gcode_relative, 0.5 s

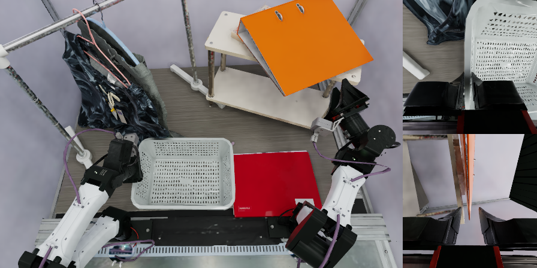R 311 -385 372, 90 40 19, -17 -8 98, 45. L 181 249 94, 55 -10 -83, -1 -99 11, 16. Camera -175 4 961, 51 2 -86, -2 -100 -3

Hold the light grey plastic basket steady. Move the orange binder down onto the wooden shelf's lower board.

T1 G91 G1 X44.9 Y19.3 Z8.7 A-1.8 B-0.6 C8.5 S46.3
T2 G91 G1 X0.0 Y0.0 Z0.0 A0.0 B0.0 C0.0 S0.0
